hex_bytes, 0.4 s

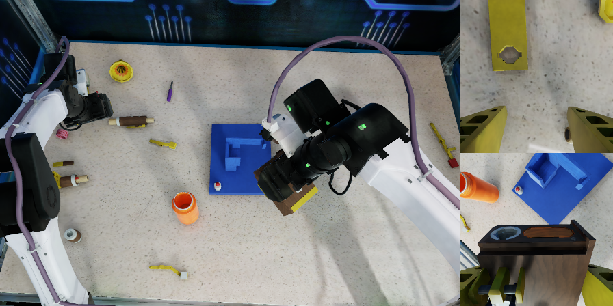R 106 629 251, -32 94 12, 74 17 65, 76. L -353 796 487, -4 91 40, 96 -8 27, 57. Camera 826, 1 90 43, 100 -1 0

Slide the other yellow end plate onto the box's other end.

8008008008008008009F88607AD7EE84E8637FB61F
